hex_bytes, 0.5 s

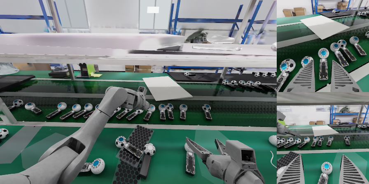R 289 427 326, 2 38 93, 100 2 -3, 119. L 67 486 661, 33 64 70, 91 -1 -42, 54. Base. Camera 632, 1 49 87, 100 -2 0

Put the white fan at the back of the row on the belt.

80080080080080080001F7D88277977F97F280B89B800800800
